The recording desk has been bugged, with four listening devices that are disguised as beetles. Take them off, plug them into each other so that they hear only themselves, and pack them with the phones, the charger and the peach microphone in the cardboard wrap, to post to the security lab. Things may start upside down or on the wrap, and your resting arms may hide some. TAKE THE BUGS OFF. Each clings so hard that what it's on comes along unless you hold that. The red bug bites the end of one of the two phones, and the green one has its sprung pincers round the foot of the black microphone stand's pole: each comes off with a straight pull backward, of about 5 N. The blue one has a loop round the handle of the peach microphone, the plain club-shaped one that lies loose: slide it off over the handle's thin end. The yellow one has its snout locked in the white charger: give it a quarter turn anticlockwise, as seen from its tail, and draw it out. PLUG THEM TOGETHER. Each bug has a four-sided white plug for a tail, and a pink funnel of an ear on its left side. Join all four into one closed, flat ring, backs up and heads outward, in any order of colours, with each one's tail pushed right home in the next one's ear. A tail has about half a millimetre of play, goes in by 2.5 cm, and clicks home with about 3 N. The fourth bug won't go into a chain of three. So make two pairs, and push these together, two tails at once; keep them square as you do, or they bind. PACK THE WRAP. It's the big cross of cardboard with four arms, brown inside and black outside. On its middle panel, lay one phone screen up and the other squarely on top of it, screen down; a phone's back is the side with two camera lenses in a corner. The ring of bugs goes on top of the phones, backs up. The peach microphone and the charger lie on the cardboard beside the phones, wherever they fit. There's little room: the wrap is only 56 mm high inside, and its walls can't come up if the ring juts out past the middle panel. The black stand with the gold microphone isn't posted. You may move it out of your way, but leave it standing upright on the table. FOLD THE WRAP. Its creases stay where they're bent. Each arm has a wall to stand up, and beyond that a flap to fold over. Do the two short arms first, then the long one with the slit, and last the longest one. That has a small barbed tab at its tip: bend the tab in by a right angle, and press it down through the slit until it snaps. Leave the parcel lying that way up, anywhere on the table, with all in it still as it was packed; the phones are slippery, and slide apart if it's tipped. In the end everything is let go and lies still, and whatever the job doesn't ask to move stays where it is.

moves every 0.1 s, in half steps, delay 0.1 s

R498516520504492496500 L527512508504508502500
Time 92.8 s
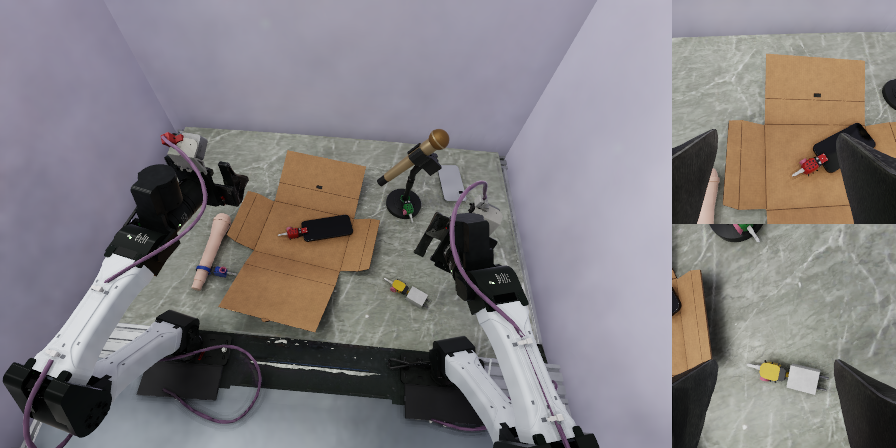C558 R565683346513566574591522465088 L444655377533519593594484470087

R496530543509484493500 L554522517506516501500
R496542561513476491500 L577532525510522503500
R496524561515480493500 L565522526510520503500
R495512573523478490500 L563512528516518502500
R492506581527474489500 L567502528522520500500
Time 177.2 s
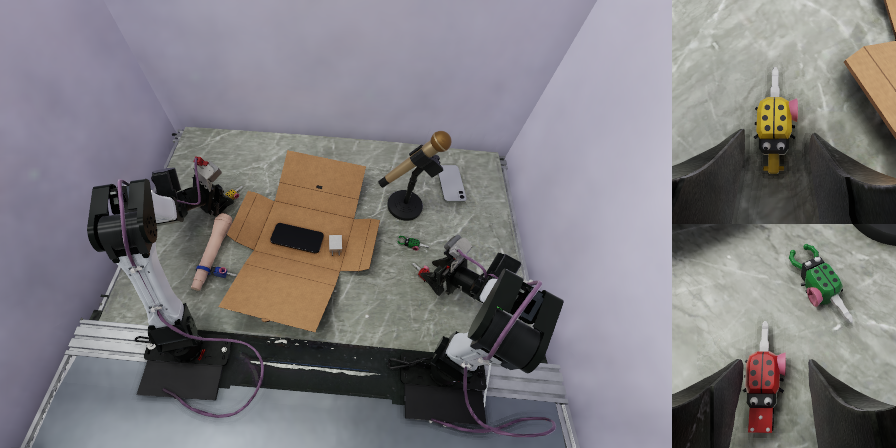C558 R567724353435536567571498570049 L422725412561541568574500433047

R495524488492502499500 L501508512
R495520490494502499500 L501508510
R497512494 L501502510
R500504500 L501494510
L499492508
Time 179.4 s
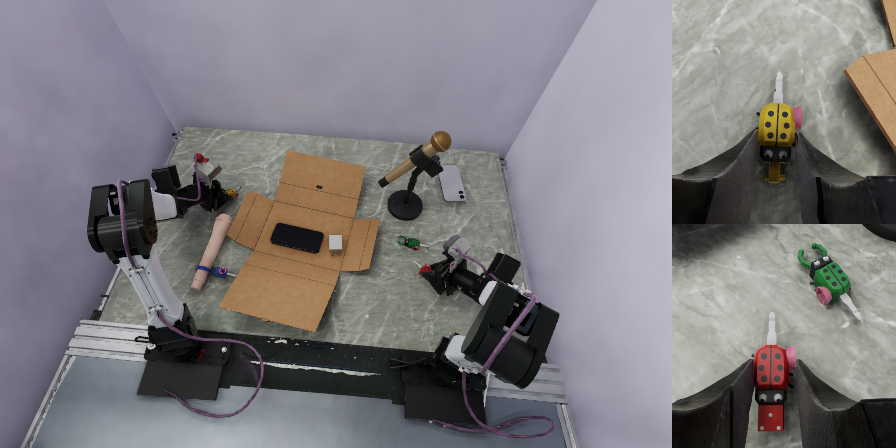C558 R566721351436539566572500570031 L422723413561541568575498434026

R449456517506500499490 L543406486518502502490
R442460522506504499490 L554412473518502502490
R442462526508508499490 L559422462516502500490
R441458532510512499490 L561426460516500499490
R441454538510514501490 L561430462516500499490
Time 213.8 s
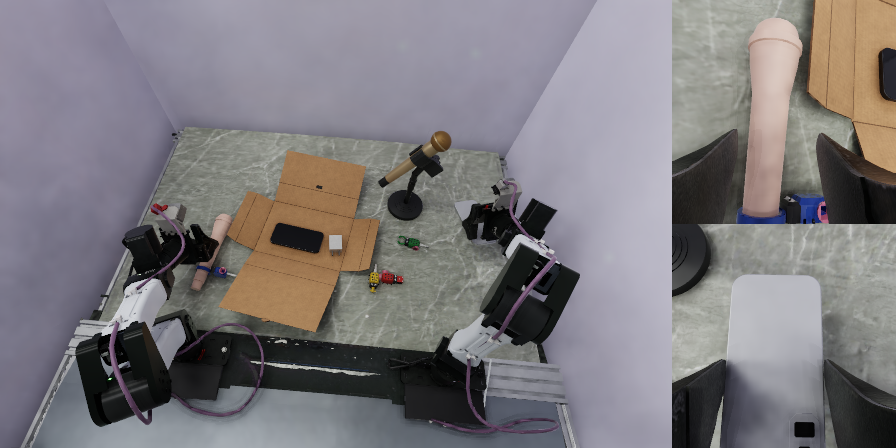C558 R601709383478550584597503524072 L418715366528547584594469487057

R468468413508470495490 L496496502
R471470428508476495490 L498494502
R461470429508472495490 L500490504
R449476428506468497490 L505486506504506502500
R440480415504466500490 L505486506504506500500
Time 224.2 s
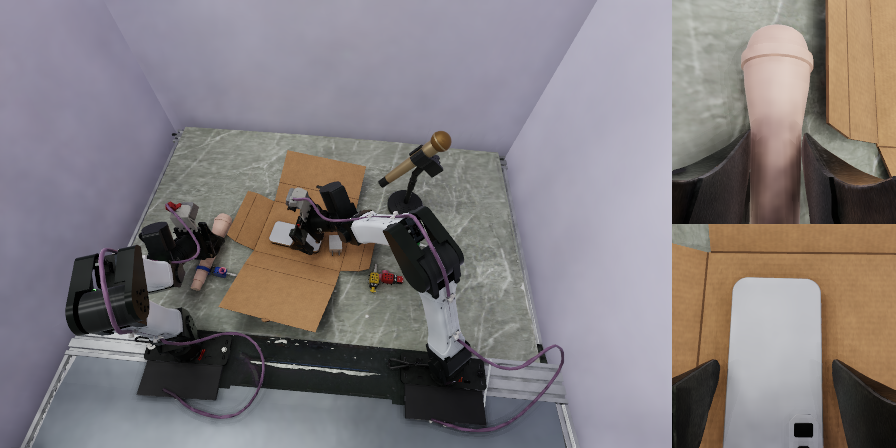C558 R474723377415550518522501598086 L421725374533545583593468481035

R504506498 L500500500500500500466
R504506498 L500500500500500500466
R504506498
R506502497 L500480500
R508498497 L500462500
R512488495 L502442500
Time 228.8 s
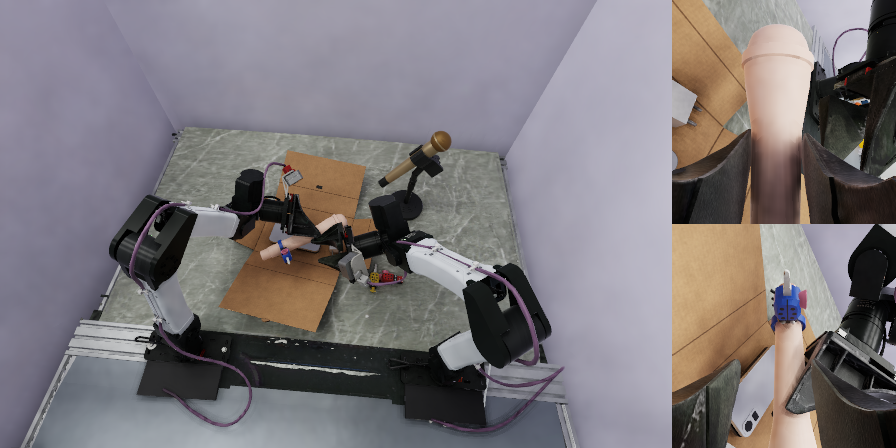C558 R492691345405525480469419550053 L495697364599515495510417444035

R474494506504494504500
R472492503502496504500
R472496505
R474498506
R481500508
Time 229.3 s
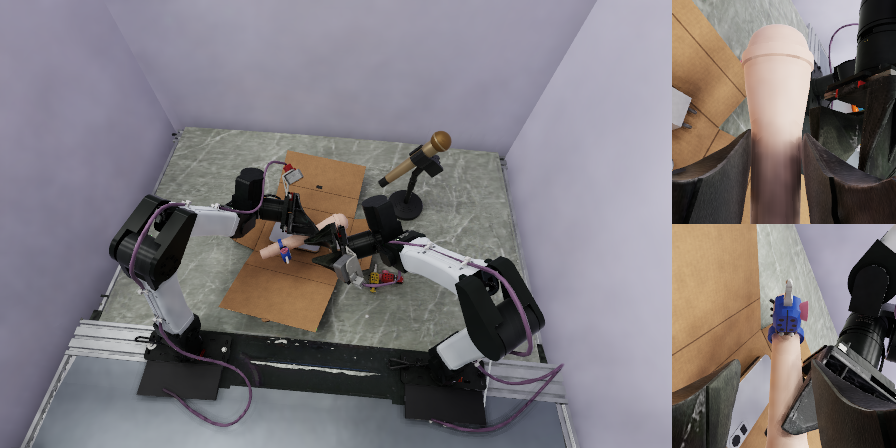C558 R488691345405523478469416545053 L495696363599514494508418444035

R487504509
R491504511496504496500
R493506511496504496500
R495508511494504497500
R495508511494504497500
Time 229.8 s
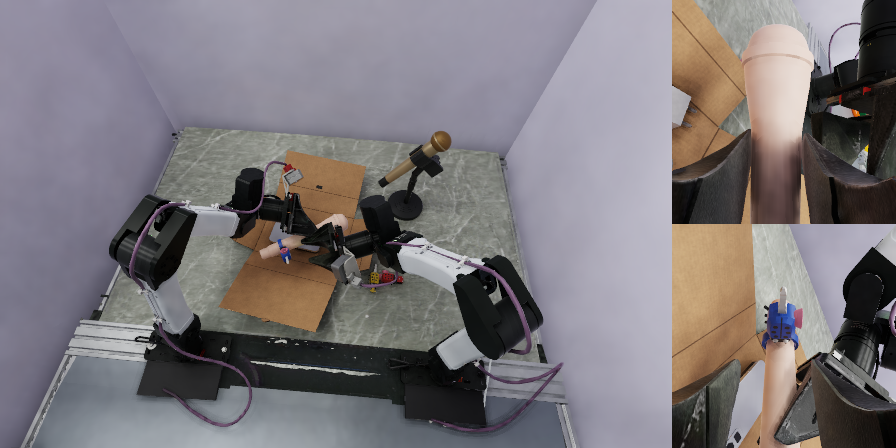C558 R486690344405522477469416544053 L495696363599515494509417445035

R495506511496504496500
R497500508
R497494506
R498496502
R500500500
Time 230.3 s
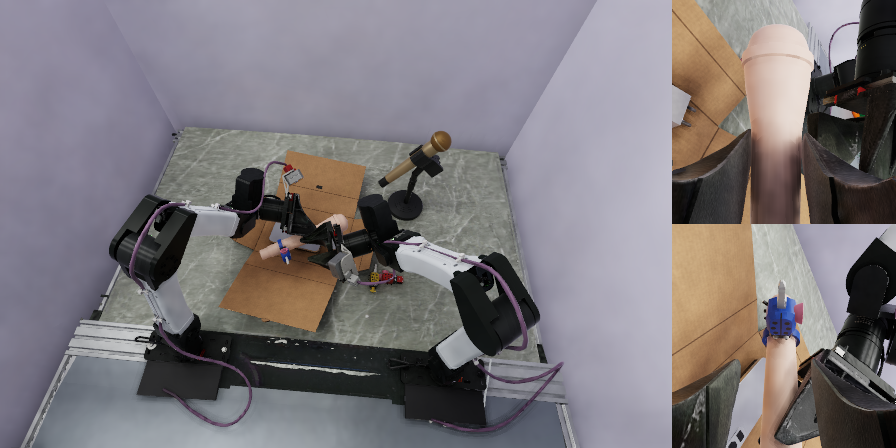C558 R486691346405523478469417546053 L495696363599515494509417445035

hold
hold
R484502500496500502500
R468504499492502505500
R468504499494502505500
R468504499
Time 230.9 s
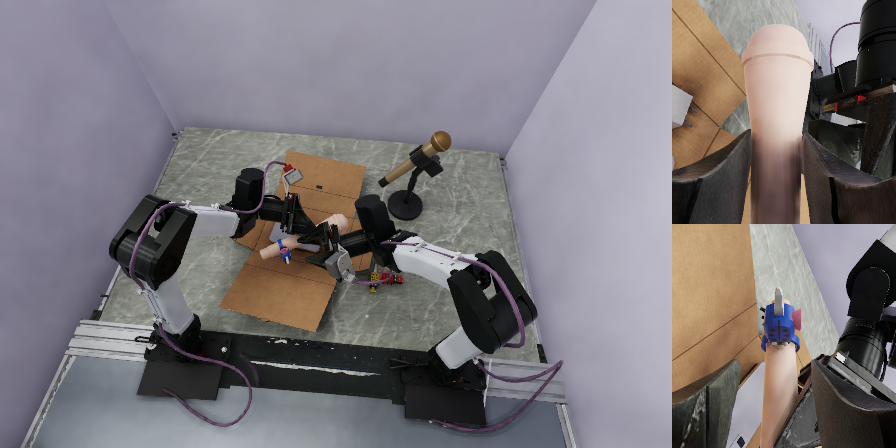C558 R483692345405523477469418548053 L495696363599515494509417444035

R474500500
R476502500
R476506498
R480506502
R482504504
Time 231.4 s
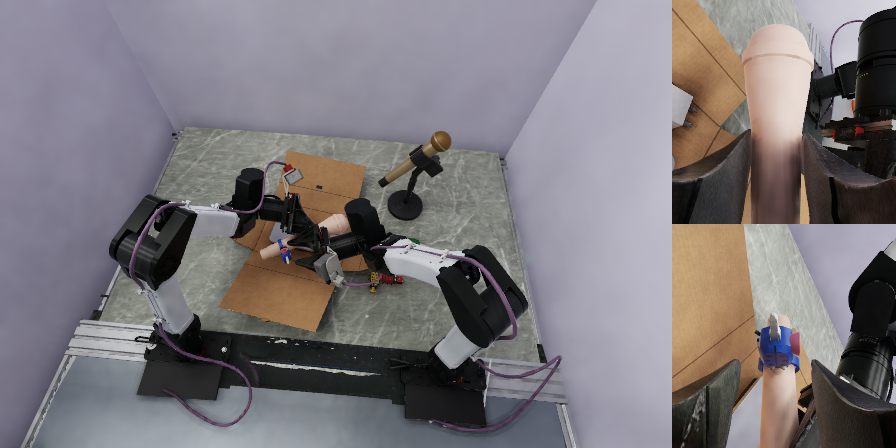C558 R478693344405522477470419550053 L495697363599515494509417444035

R484502503
R484500503
R482498502
R486496503
R490494505
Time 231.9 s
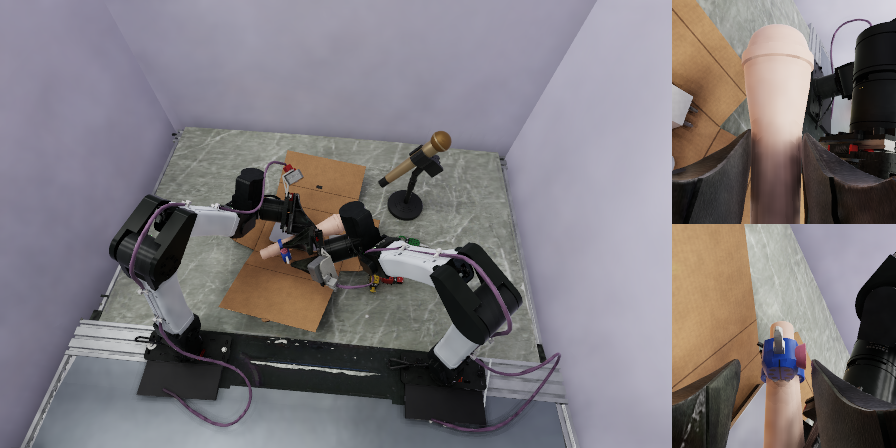C558 R475694343405522478469419550053 L495697363599515494509417444035

R495492509
R497492508
R497494506
R498496504
R498498504
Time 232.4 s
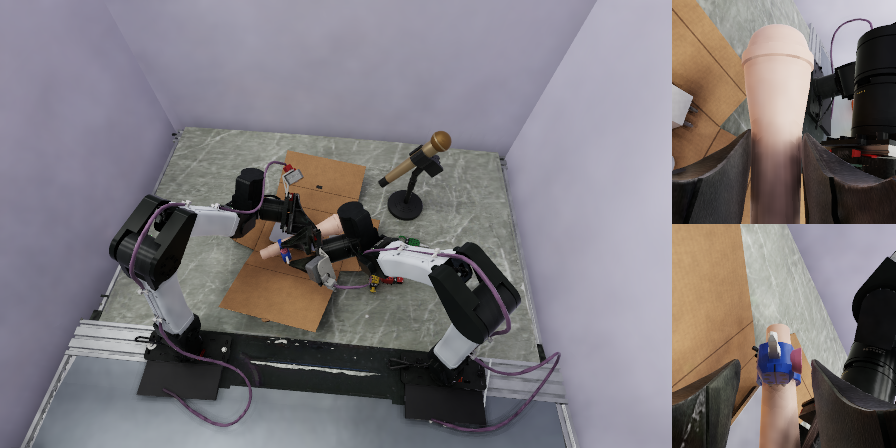C558 R474694344405521478470418550053 L495697363599515494509417444035

hold
hold
hold
hold
hold
R500500500500500500460
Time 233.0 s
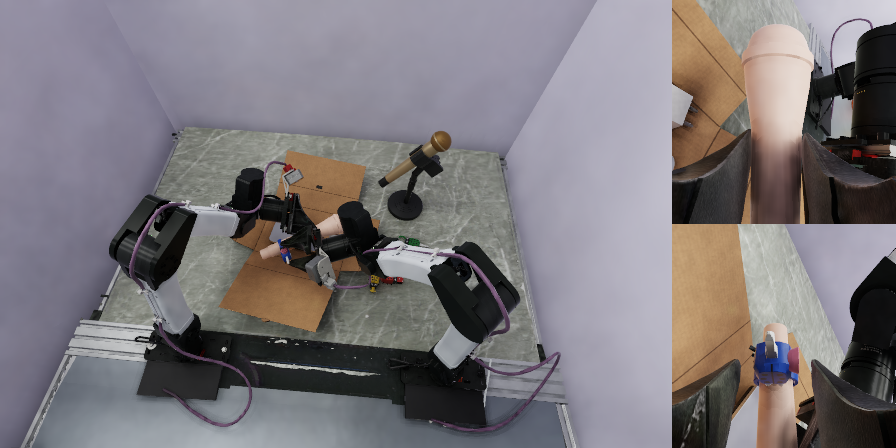C558 R474693344405521479471418549053 L495696363599515494509417444035

R500500500500500500460
R500500500500500500460
R502500500500500500471
R502500500500500500471
R502500500500500500471
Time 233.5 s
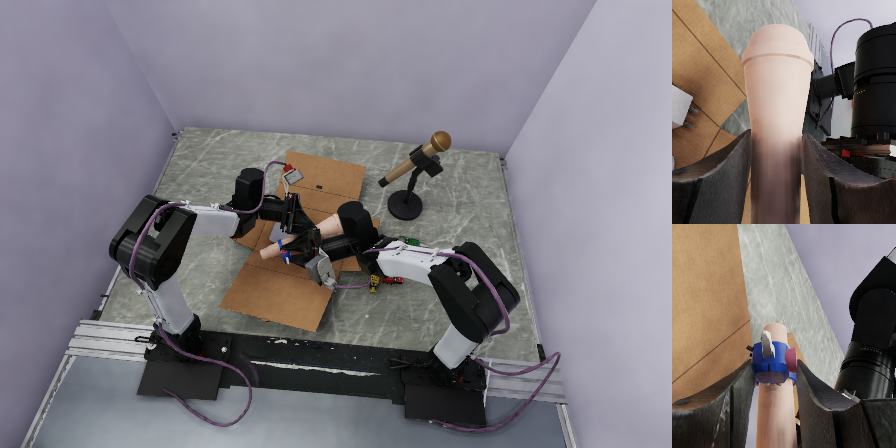C558 R474693344405521479471418549031 L495696363599515494509417444035

R487502493
R475504488
R464506485
R458506482
R456504482
R456502482
R456502482
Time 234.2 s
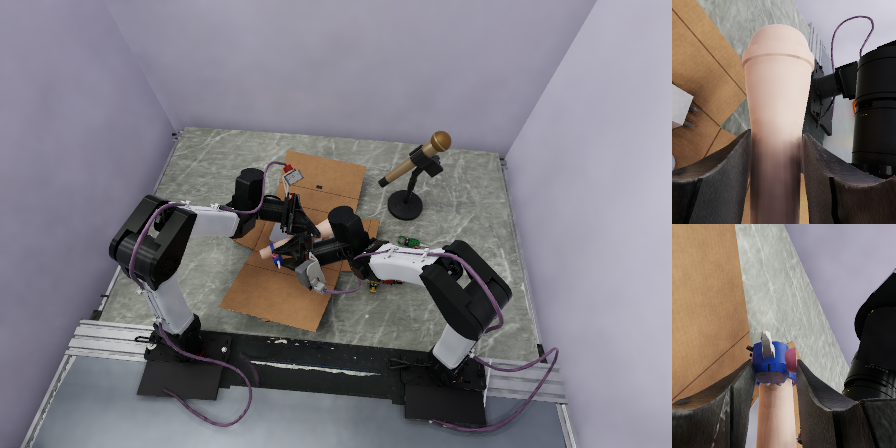C558 R468694342405522479471418549031 L495697363599515494509418444035

R456502482
R458502482
R464500485
R471496491
R482494498
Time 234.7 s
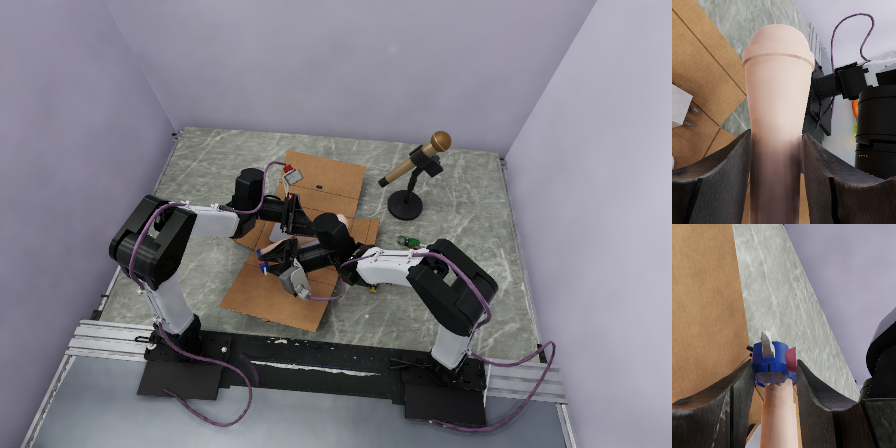C558 R461696338405522478469418549031 L495697363599515494509417444035

R482494500
R482492500
R480492496
R477494494
R482492496
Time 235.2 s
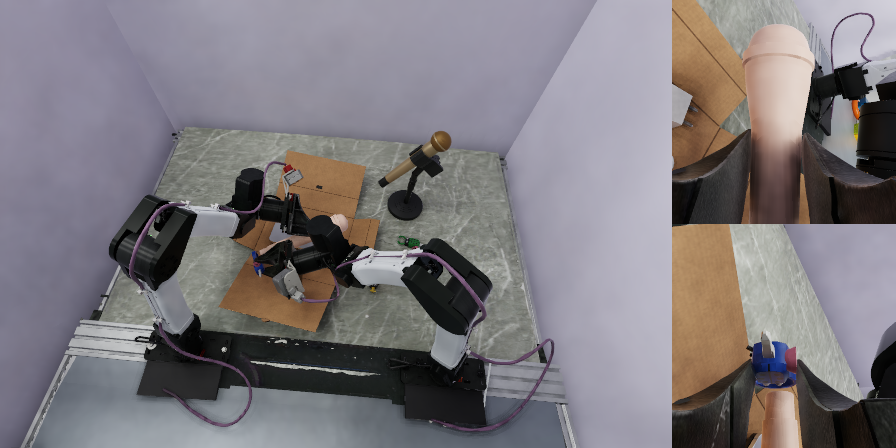C558 R458697337405523478469419550031 L495697363599515494509417444035

R486492501
R492490503
R494490503
R494490503
R494490503
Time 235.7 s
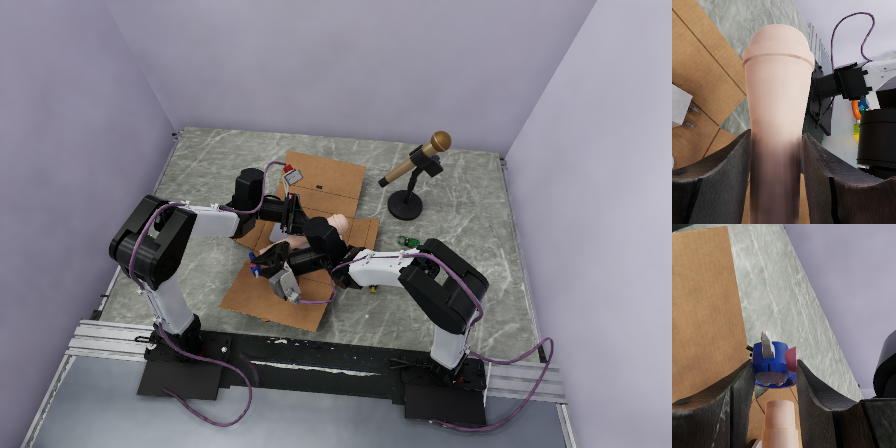C558 R456697337405523478469419550031 L495697363599515494509417444035

R496492500
R498494500
hold
hold
hold
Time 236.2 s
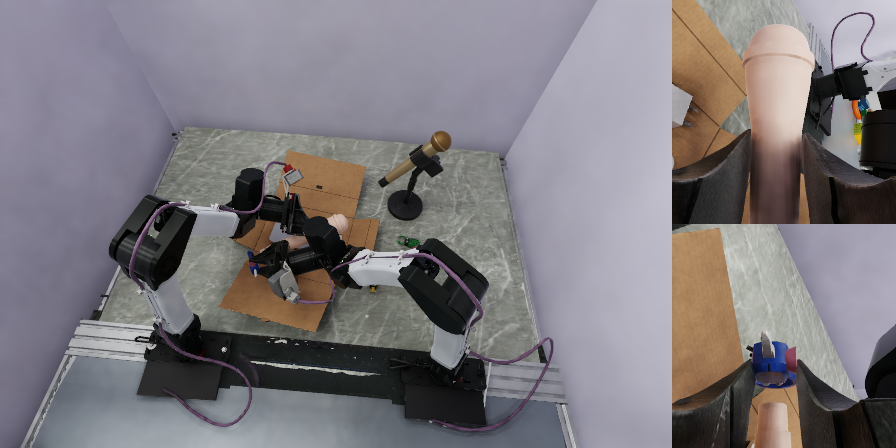C558 R456696337405521479471418549031 L495697363599515494509417444035

hold
R501488486 L501486514
R499474472 L503474528
R500460460 L504460540
R506446453498502498490 L502452548
R523452468493508495490 L498468540504504502490
R539472486491514489490 L493486533507508505490
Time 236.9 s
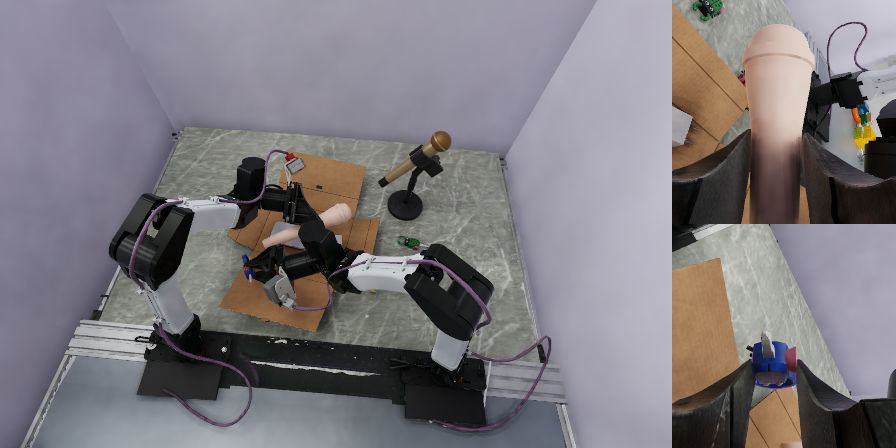C558 R454691332405521478471417548031 L497690368599514495508419442035

R560500502482524478490 L491506529517514506490
R579522509475530468490 L493518531523520510490
R596534513468536463490 L493534535529526511490
R606536518466542461490 L491548535533528511490
R613542524466544459490 L489562531535530511490
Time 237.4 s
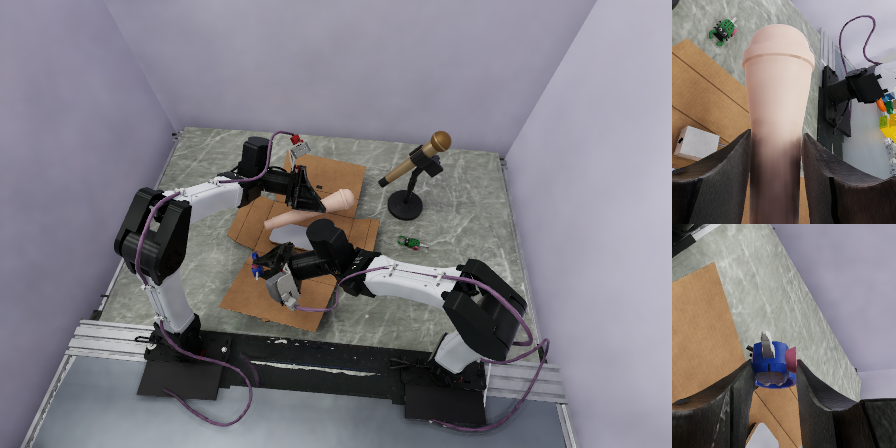C558 R461684331404526488472423557031 L499685376598518490506431428035

R614552521464546457490 L486570525535532511490
R616560519462544455490 L486574525535532511490
R618564517461546453490 L486572523535534511490
R618566515462544455490 L486574521535534509490
R618560513464544455490 L484578520537532509490
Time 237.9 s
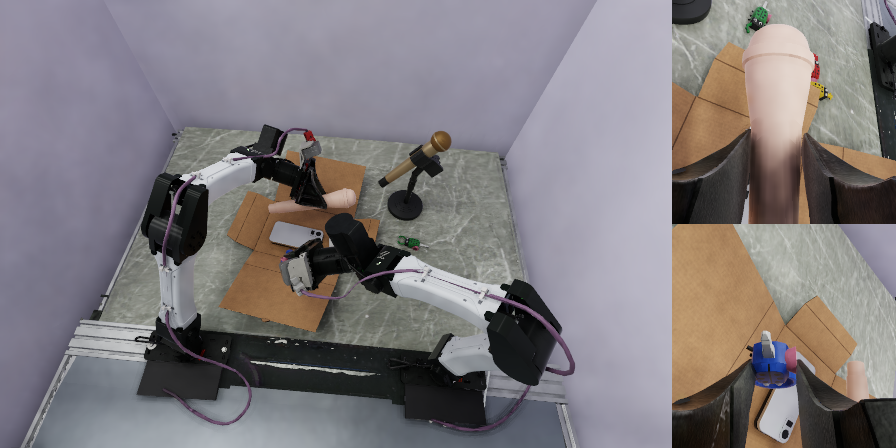C558 R477686335410544506475439575031 L500694385594529481496454411035

R616550513464544459490 L484588520537530511490
R614542513466544461490 L484594520537530513490
R612532514468544463490 L486598521535530511490
R612530514469544465490 L488600521533528511490
R612530512469544465490 L489590509525524510490
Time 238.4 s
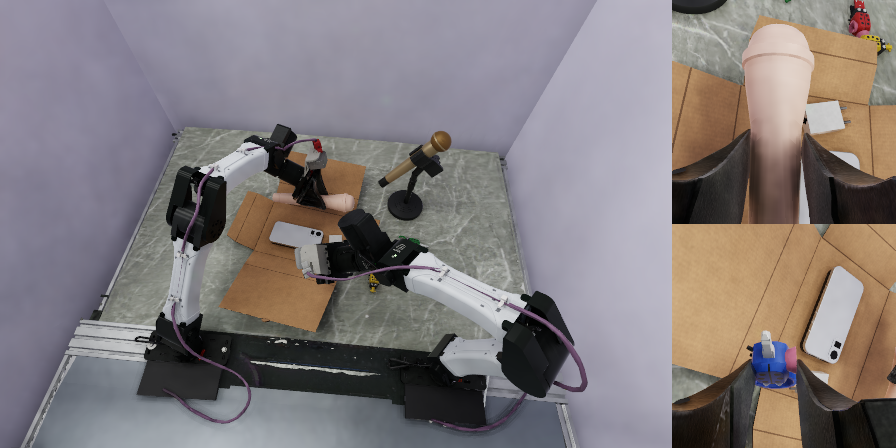C558 R495694339425564517485459590031 L499706393588540476482480404035

R613532507468544463490 L490578503519520508490
R611532506468542463490 L494568497509516505490
R611532504468542463490 L495564492502512502490
R611536504466542463490 L497552488496508500490
R613542501464542463490 L495540484492504501490
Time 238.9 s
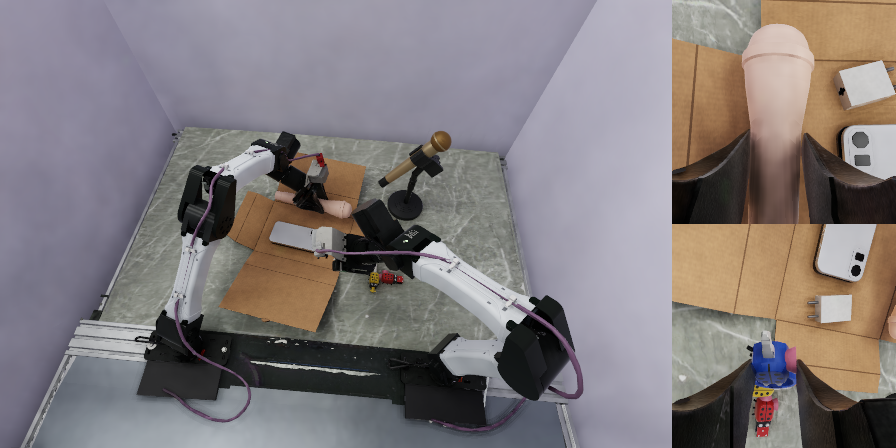C558 R511697343443579523503474596031 L498717396585546474474494404035

R612544498464542461490 L496530482490504501490
R612542496464540463490 L494528480488504501490
R612540494464540463490 L494528476486504503490
R612540494464540463490 L494528476486504503490
R610540492464540463490 L496526478486502503490
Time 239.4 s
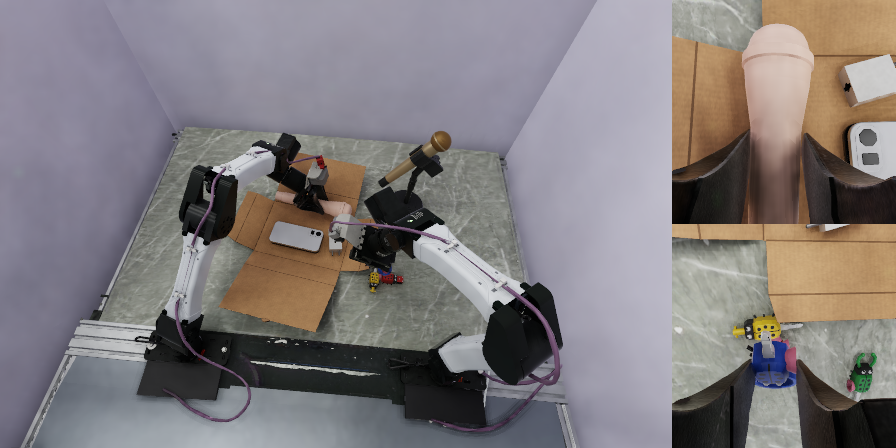C558 R528704347465591520524488596031 L498719397585547474473496404035

R610540490464540463490 L496518482488502501490
R610540490464540463490 L499506488492500499490
R609538488464540463490 L499500492
R609540488464540463490 L501496494
R607540486465540465490 L502496496
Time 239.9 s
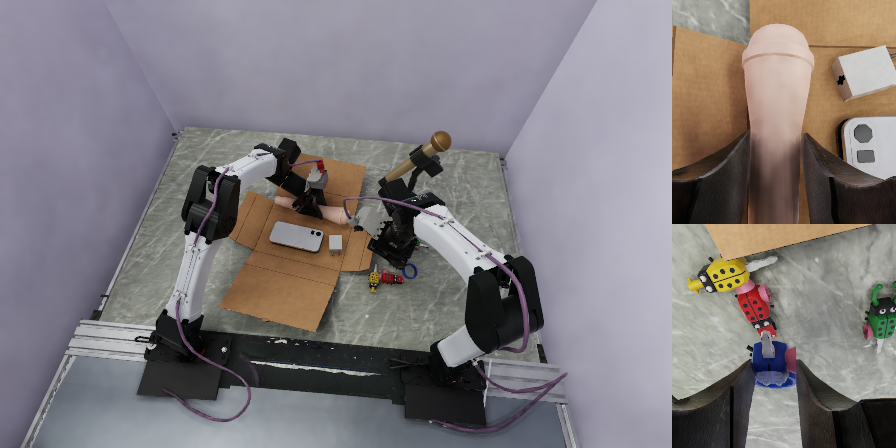C558 R545711351487599511546497589031 L497722395584547472473491404035

R607540484465540465490 L504494498
R603538482465538465490 L504490500
R578524477471528473490 L504492500
R566518474474522476490 L502492502
R560512472476520480490 L502494502
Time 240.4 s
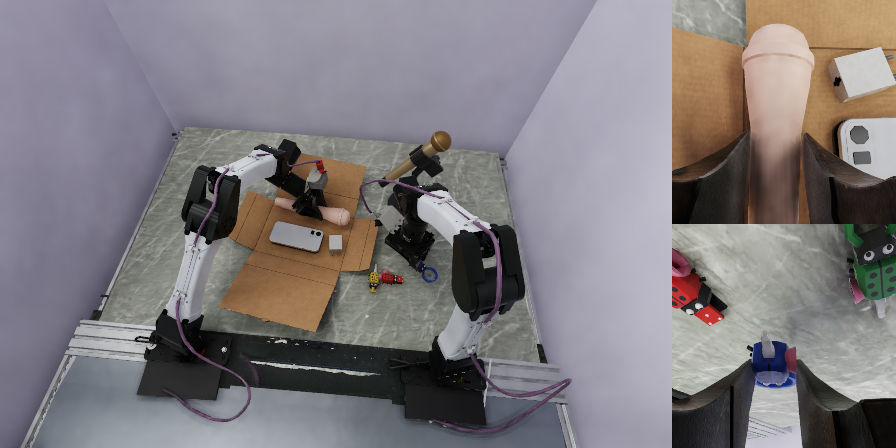C558 R560720354504600497564499576031 L498722394584546471472490404035

R548506475478516484490 L502494504
R542514472481512488490 L502494502
R531518465483506490490 L500494502
R523520466483504492490 L500496502
R523524462483504492490 L500496502
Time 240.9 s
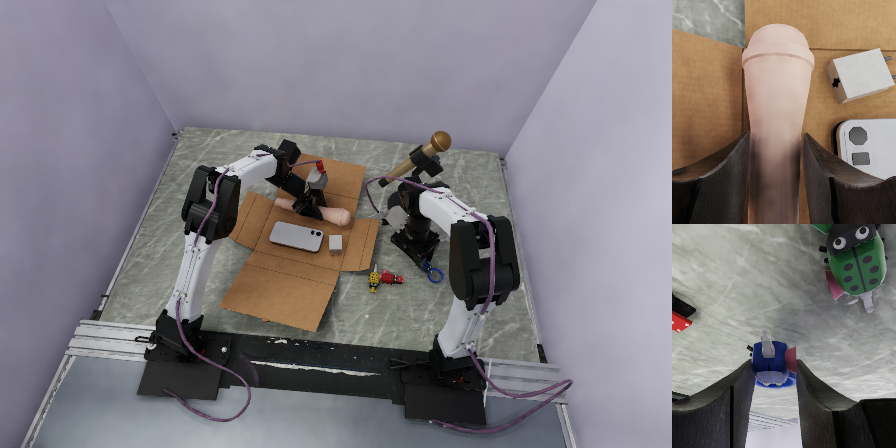C558 R564723355509599494570498572031 L498722394584545471472489404035

R522526460481504494490 L500496502
R522526460483504494490 L500496502
R522524460483502494490 L500496502
R522526458483502494490 L500496500
R522526458483502494490
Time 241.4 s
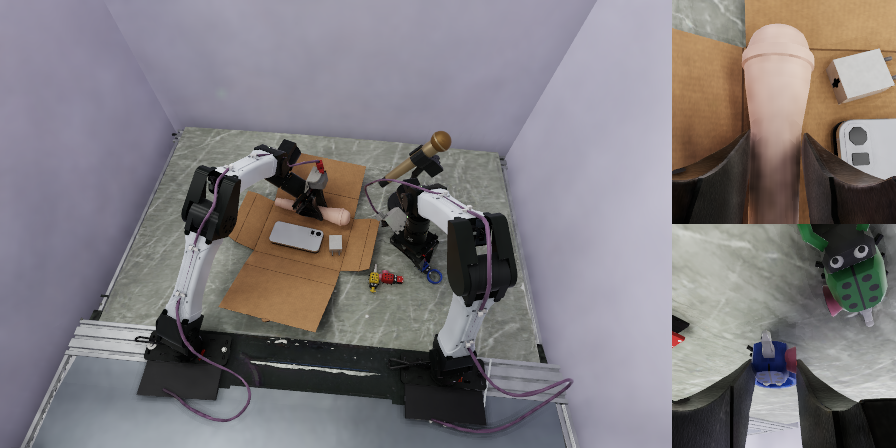C558 R564726356510599493570498571031 L498722394584545471473489404035

R522520456484502496490
R520514458484502496490
R520508458484502496490
R520508458484502496490
R522508456482502496490
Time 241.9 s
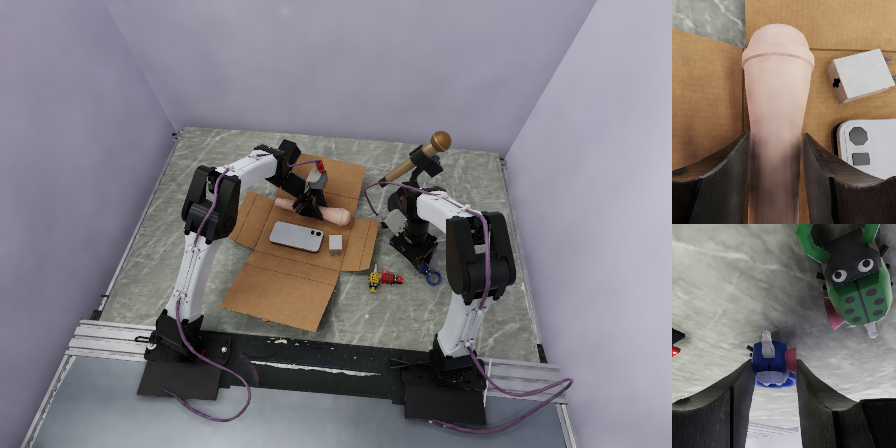C558 R564728356510599494570497571031 L498722394584545471473489404035

R522508456482502496490 L500496500
R518506460484502496490 L500494502
R513502471487500495490 L500494502
R506498479490498497490 L500494502
R503498488494498499490 L500496502
